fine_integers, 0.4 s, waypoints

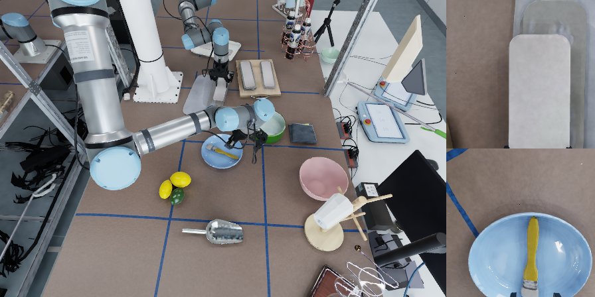R 427 -480 121, -38 18 -91, -43 -90 0, 40. L 367 -21 49, -1 0 -100, -99 12 1, 57. Camera 431 -1119 1007, -3 56 -83, 100 5 0
42677,-47980,12061,-29036,6520,6372,4033,36713,-2089,4913,20851,-23461,-95,5669

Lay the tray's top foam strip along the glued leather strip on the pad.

42678,-47978,12062,-29036,6522,6387,4012,36687,-2918,4567,20644,-23640,-85,5392
